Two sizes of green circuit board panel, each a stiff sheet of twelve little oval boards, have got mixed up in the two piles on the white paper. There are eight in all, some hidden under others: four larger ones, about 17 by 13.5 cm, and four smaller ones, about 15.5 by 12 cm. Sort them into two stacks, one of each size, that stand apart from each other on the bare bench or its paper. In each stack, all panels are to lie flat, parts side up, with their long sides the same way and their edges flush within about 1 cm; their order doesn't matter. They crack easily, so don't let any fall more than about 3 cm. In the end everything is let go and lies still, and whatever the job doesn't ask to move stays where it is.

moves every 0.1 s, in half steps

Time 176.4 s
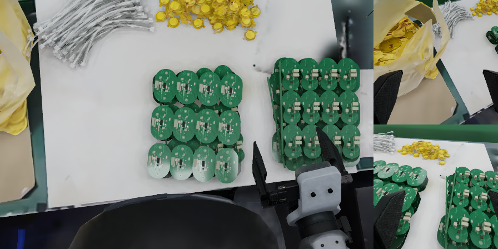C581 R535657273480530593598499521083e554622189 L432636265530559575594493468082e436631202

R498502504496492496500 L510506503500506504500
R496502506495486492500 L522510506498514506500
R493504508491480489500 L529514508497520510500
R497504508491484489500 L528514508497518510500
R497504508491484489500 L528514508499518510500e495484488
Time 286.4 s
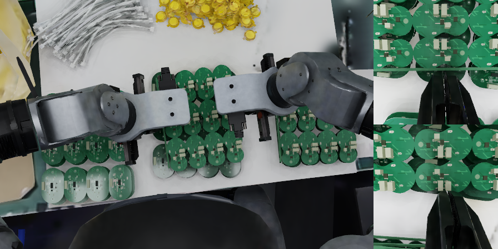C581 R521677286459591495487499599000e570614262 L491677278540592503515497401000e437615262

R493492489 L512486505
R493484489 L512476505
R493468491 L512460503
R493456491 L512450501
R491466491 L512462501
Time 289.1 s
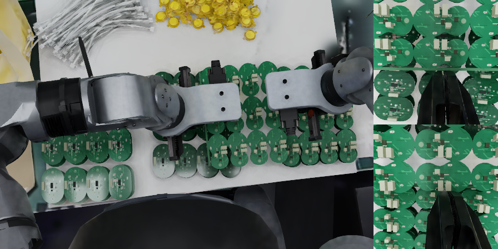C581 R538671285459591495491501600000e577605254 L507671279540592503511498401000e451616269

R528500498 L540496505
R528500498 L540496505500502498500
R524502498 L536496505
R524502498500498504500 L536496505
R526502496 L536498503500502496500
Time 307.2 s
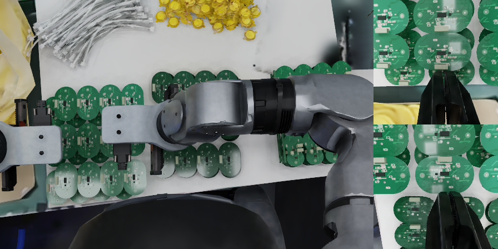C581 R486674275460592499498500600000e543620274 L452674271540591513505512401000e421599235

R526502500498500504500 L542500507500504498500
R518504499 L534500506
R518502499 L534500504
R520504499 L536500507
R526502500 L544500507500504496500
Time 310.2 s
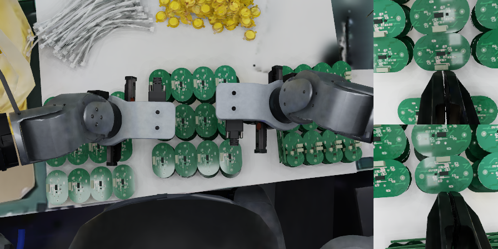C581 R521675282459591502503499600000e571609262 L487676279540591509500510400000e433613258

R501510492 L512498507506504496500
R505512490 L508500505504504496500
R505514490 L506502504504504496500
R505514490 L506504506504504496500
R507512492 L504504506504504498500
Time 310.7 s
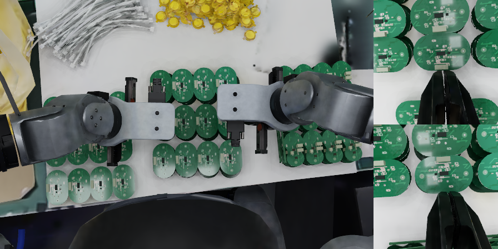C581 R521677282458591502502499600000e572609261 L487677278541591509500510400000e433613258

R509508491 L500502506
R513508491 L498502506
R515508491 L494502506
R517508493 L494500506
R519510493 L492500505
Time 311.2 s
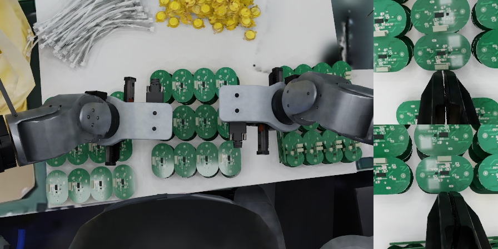C581 R521676282456590501501500600000e572609261 L486677279543590509499510401000e432613257

R521508493496504496500 L492500505
R522508496498504494500 L492498505
R522486496498500494500 L488474503504496502500
R522464498498494494500 L484450501504490504500
R520470499496496494500 L488458501504490504500
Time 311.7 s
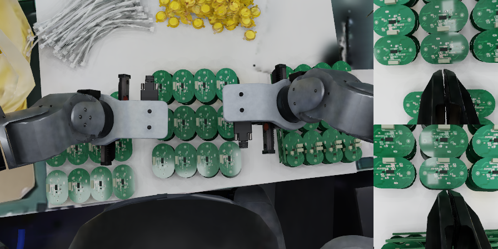C581 R522672282455589500497499600000e573606260 L486672279544589511501512401000e431610256

R518492497496500494500 L492482501502494504500
R518508497496504494500 L492500503
R518508499496504494500 L492502505
R518510499498504494500 L490502505
R518510501499506492500 L489502507
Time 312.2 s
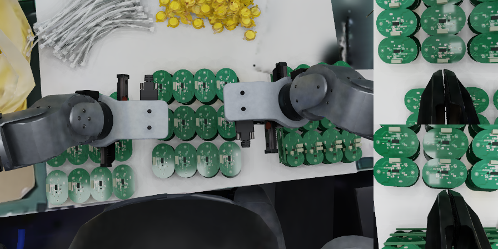C581 R522670281455589498496500600000e573605260 L485671278543590512503512401000e430609256

R516508501498504494500 L492502505
R512506499498504496500 L494500504
R506504498 L496500504
R504504498
hold
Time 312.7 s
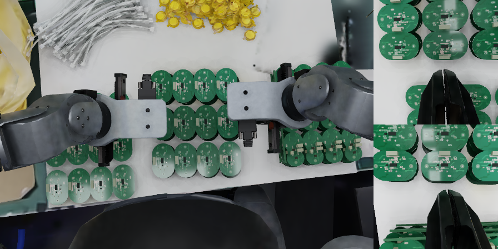C581 R524671281457590499498501600000e574605260 L485671279542590512503512401000e430609255

hold
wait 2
R488500497 L490500497
R476500494 L478500494
R467500492498498498500 L471500490
R462496493 L469504486
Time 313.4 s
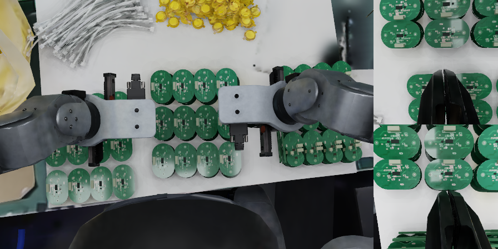C581 R521672280458591498497501600000e572607261 L480670279541590514504513401000e428607252

R464496495 L471504484498500500500
R464496495502498502500 L471504486
R462494493 L471504484
R470494498 L479504486
R470494496 L479504486
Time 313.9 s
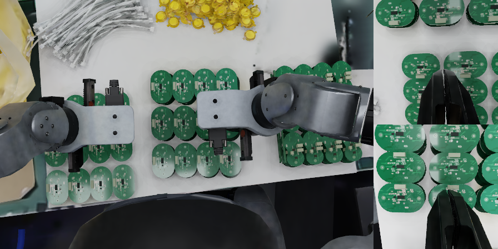C581 R514672279458591498497501600000e568609265 L474671277541590514504513401000e425605247

R468494498 L475504486498500498500
R462494495 L467504488
R462494495500498500500 L467504488498498500500
R462494495 L469504488
R462494495 L469506486
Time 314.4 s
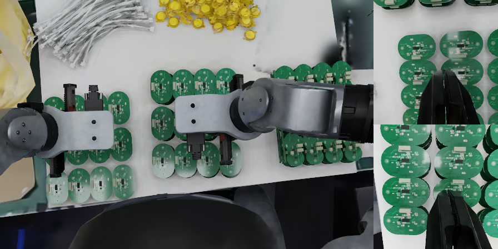C581 R507672277458591497496501600000e563612268 L468670275541590514505514401000e423602242

R464496497502498500500 L467506486496498500500
R472494498 L477506486
R474494500 L475506488
R470494498 L473506486
R462494495 L465506485498496500500
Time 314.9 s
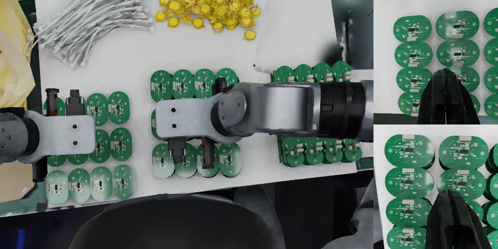C581 R501673276459591497495501600000e558615271 L462671274541590514505513401000e422600238

R462494495 L465504485
R462494497502498502500 L465506485
R464494497 L465506485
R464494497 L467506486
R470492498 L473504486
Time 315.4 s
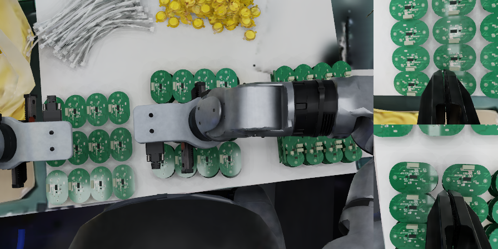C581 R494673275458591497494501600000e552617273 L455671272541590515506514401000e421598234

R472492498 L475506486
R474492498500498500500 L475506486496496500500
R472494498 L475506488
R476494498e478512500 L477504488
R478494498e482512499 L479506488
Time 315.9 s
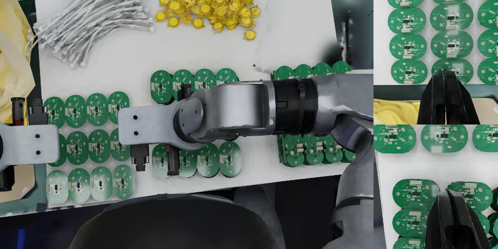C581 R490673274459591496494502600000e547619274 L451671271542590515506513401000e421597233

R478492500 L479506486
R480494503 L479506488
R480494501 L481504489
R482492501502498502500 L483504489
R484492499 L483506489
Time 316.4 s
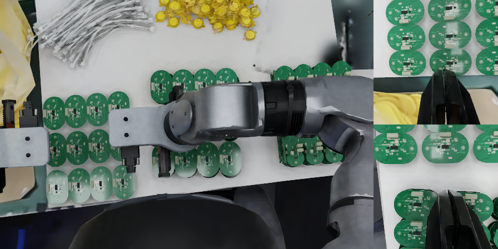C581 R487673273459591496494502600000e544621274 L448671270542590515506513401000e421596232

R484492499 L483506489
R484492499 L485506489
R484492499 L485506489496496500500
R484492499 L485506489496494500500
R482492499 L485506489496494500500
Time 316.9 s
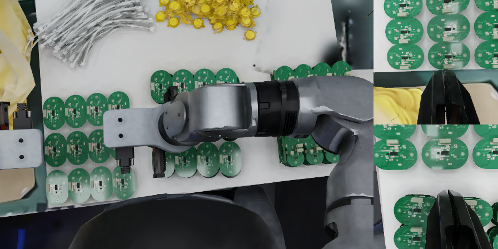C581 R486673273459591496494501600000e543621274 L446671269542590515507513401000e421596232

R482492499502496504500 L485504489
R484492499 L485504491
R482492497 L485504491
R484494497 L485506489
R484494497 L485506489
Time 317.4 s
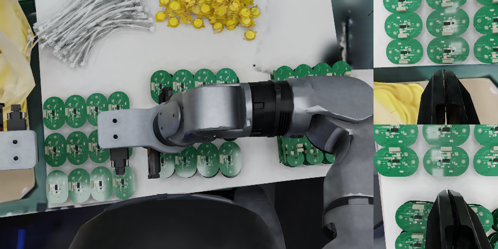C581 R484673273458591496493502600000e541621274 L445671269542590515507513401000e421596231

R488494499 L487504491
R492494499 L489504491
R492492499 L491504491
R492492499 L493504491
R492492499 L493504491
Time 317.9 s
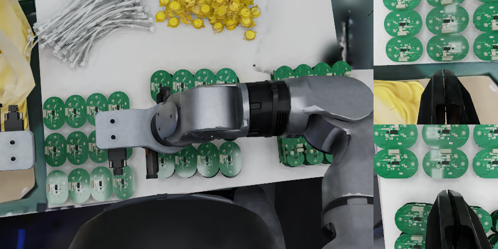C581 R483673273459591496493501600000e541621274 L444671269542590515507513401000e421596231

R494494500 L493504491
R496496500 L494504494
R496496500 L496502496
hold
hold
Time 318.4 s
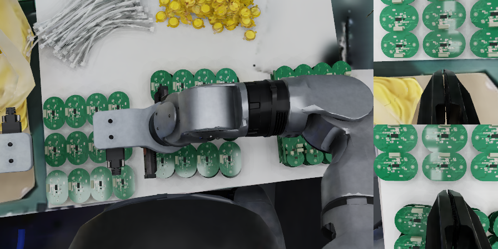C581 R482672273458591497492500600000e540621274 L443672268541590514508512401000e421596231

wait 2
R498512498 L502512502
R498524498 L504524502
R496536498 L504534504
R500532498 L502528502
R500530500 L502526502
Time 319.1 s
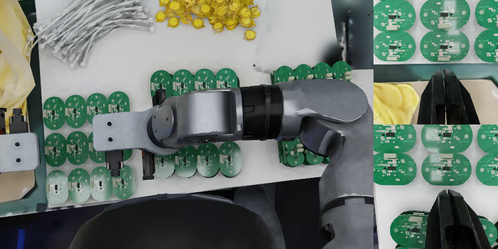C581 R481676273457590497492500600000e539623273 L444676268542590514510511401000e421599233

R498530498 L502524500
R496524500 L506518500
R494516498 L508510501
R488508497 L514504501
R484504497 L522502502
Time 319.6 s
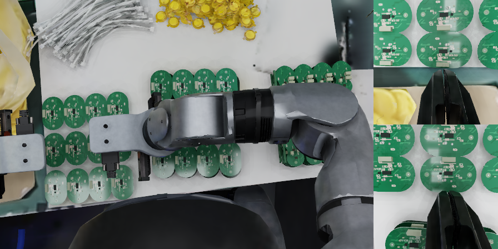C581 R480679272458591496492501600000e538624273 L445679268541590515510511401000e421601234

R488504499 L520500501
R492500501 L518498501
R492496501 L518496501502504496500
R492488499 L516488503502506496500
R492480499 L516480503502506496500
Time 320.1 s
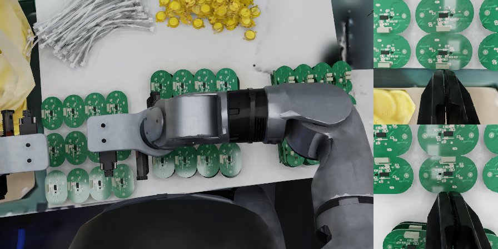C581 R480679273460592497493500600000e536624273 L445679268539591515511511401000e421600234

R490468497 L516470503502506496500
R492464495 L516466503502504496500
R492462495 L518462503502504496500
R494462496 L518462503502504494500
R494474496 L518474503502504494500
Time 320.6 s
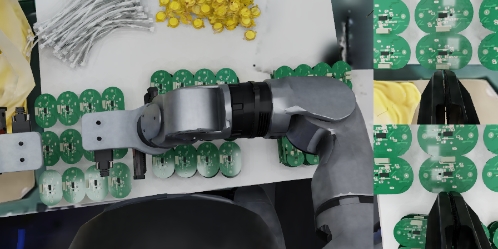C581 R479673273460591497492500600000e536622274 L445673268538591515511512401000e421596231

R492486495 L518486503502504494500
R494494498 L518492505502506496500
R492494497 L516494505502506496500
R492494497 L516494505502504496500
R492494497 L516494505502504496500
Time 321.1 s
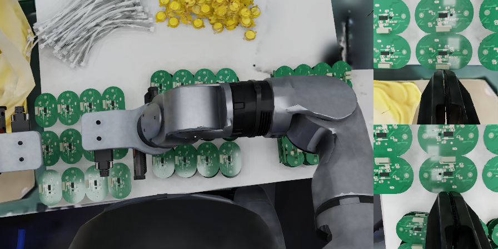C581 R480672273460592497493500600000e536621274 L445672268538591515511511401000e421595231

R492496497 L514494505502504496500
R492496497 L514496503502504496500
R492496497 L512496501500504496500
R492496497 L512498501
R504496500 L522498504500504496500
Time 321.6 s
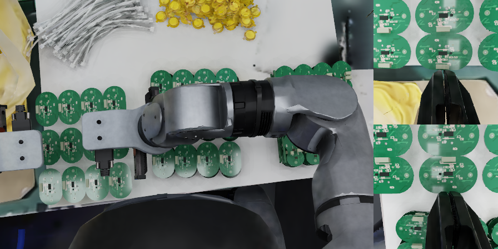C581 R480672273460592497493500600000e537621274 L446672268538591515510512401000e421596231

R516496503 L534498506500504496500
R522498502 L541498509500504496500
R524500500498500502500 L541498509
R524502498 L541498509500504496500
R526502498498500504500 L541498509
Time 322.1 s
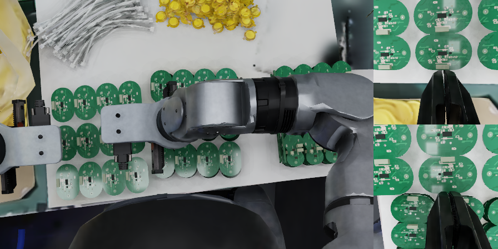C581 R487672275460592498495500600000e543620274 L452672270539591514508511401000e421597233

R526502498500500504500 L543498509502506496500
R516500497 L533498508
R516500499500500502500 L533498508
R520502499 L535498509
R526502500 L543498509500504498500
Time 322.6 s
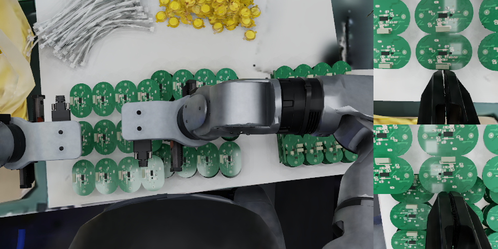C581 R493672275460592498496501600000e549619273 L458672272540591514507512401000e422599236

R526502500500500504500 L541498509
R526502500 L542498507
R524502500 L542496507500504498500
R524502502500500504500 L541496509
R516502501 L532496506
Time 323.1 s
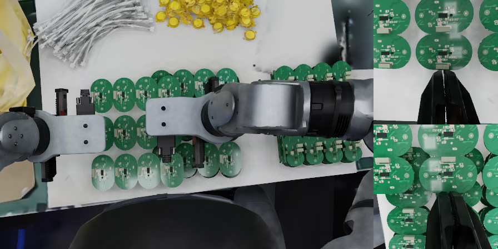C581 R500672277460592499498501600000e556617271 L465672274539591513505512401000e423602241

R516502499 L534498506500504496500
R520502499500500502500 L536496507502506496500
R526504500 L543496511502506496500
R526504502 L541494509502506498500
R528504500500500502500 L541496511
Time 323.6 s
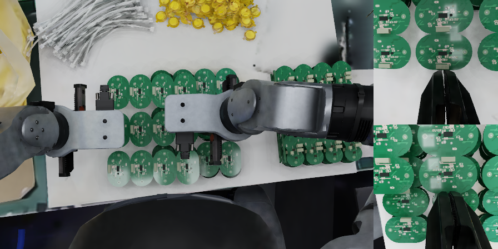C581 R506672278460592499500501600000e562614269 L471672275540591512504512401000e424604246

R526502500 L543494509
R526502500 L541496511502504496500
R518502499 L531494508
R518504499500500504500 L533494508502504498500
R522504502 L535494511502504498500
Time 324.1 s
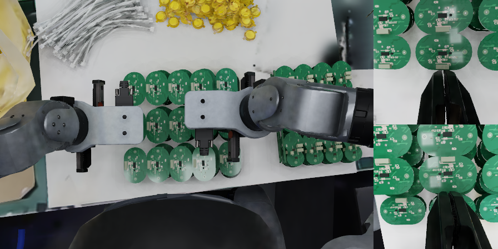C581 R512672279459591500501500600000e567612266 L478672277540591511503511401000e427607251

R528504500 L541494513502506498500
R526502500 L541494513502506496500
R526504500500500502500 L541494513502504496500
R526504500 L541494513
R526504500 L539492515504504498500
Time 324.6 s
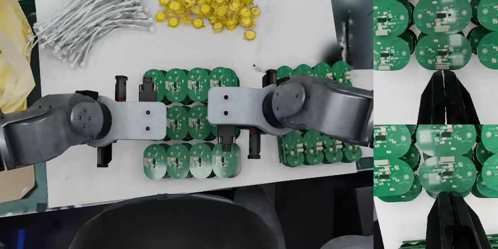C581 R519672280459591501503500600000e571609262 L485673278540591510500510401000e431610256

R520504499 L533492514504504498500
R508504497 L523494512
R500506494 L515496509
R498508494 L511496509504502496500
R498508494 L512496507504502496500
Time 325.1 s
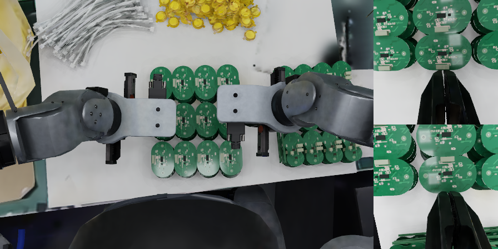C581 R521673281459591502503499600000e573608260 L487673279540591510500510401000e433611258

R500510494 L510498507504504496500
R503510492 L508498507504504496500
R503512492 L506502506504504496500
R505514492 L504504504504504496500
R507512492 L502504506
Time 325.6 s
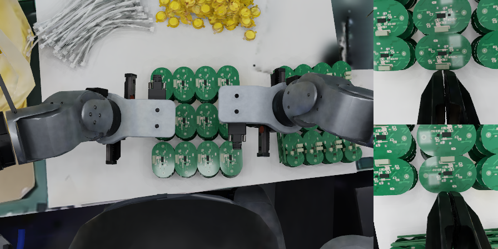C581 R522674281458591502502499600000e573609260 L487674279541591509500511401000e433611258

R509510493 L500500506
R513508493 L496500506
R515508493 L494500506
R517508493 L494500506
R520510495 L491502507
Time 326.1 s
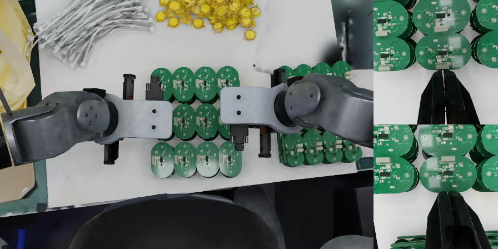C581 R521673281456590501501499600000e573608259 L487674279543590509498511401000e432611257

R520508495496504496500 L489500507
R520506495496504496500 L489498507
R522486500496498494500 L486476503502492504500
R522466506499494492500 L484454499502488504500
R520472507499496492500 L484460501502488504500
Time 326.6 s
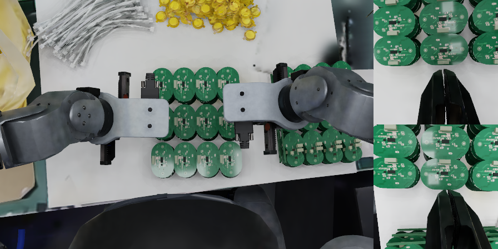C581 R522669281455589499496499600000e574606259 L486669279544589511501512401000e430609256

R520492501496502494500 L488482501502494504500
R520508497494506494500 L490500505502496506500
R520508499496506494500 L487502509502496506500
R520510499497506492500 L489502509502496506500
R520510499499506492500 L489500509502496504500
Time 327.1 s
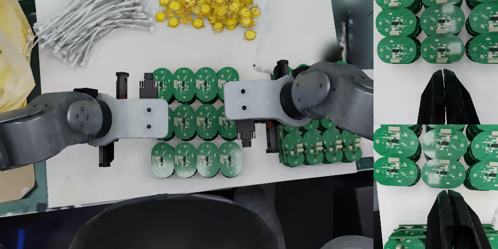C581 R522668281456590498496500600000e574605259 L486668278543590511502512401000e430608255

R518510499498506494500 L489502507
R510506499 L494500506
R506504498 L496502504
R504504500
hold
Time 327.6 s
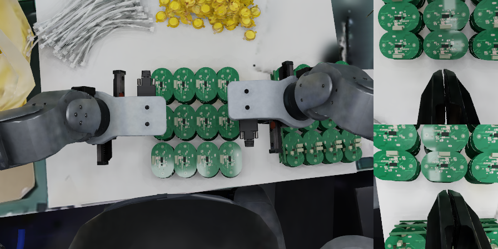C581 R524668281457590499498500600000e575604258 L485668279542590512503512401000e430607255

hold
hold
hold
R516470501500498500540 L484470499500500500540
R532440502500498500540 L468440498500500500540
R552414504500498502540 L448416492500502500540
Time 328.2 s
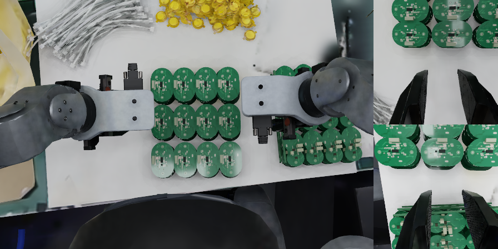C581 R529663282459591499499501600035e576600256 L480662280540590514505513401036e428603252

R556410502500498504540 L441416486498504498540
R538440503500498504540 L459446487498504498539
R510470503502496504526 L489476491498506498525
R494490502502496504510 L506496494498506498509
R496494504
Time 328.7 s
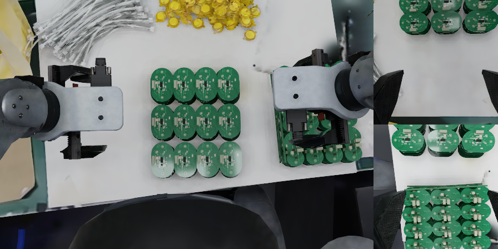C581 R535654281458591498497501600081e579593249 L473653278542590512504511401080e424596244

R498494504
R498494504
R498496504
hold
hold
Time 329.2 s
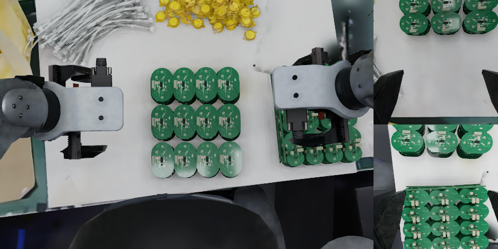C581 R535654282457590498497500600081e579593249 L474653278542590512503512401080e424596244

hold
hold
hold
hold
hold
